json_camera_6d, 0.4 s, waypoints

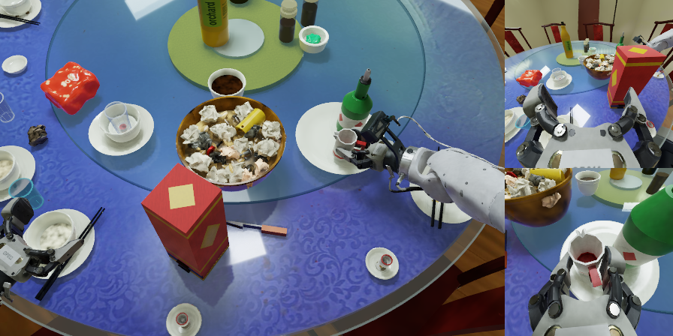R 225 -59 977, -77 -31 56, 59 -69 43, 50. L -333 83 685, 56 -70 43, 83 48 -29, 126. Camera 900, 0 -52 -85
{"right": {"position": [0.225, -0.059, 0.977], "rotation": [-0.254, -0.658, -0.709, 0.588, -0.687, 0.426], "gripper": 0.050}, "left": {"position": [-0.333, 0.083, 0.685], "rotation": [0.003, -0.520, -0.854, 0.825, 0.484, -0.291], "gripper": 0.126}}

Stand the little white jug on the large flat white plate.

{"right": {"position": [0.223, -0.057, 0.990], "rotation": [-0.247, -0.657, -0.712, 0.602, -0.680, 0.419], "gripper": 0.009}, "left": {"position": [-0.333, 0.084, 0.685], "rotation": [0.001, -0.519, -0.854, 0.826, 0.483, -0.292], "gripper": 0.126}}
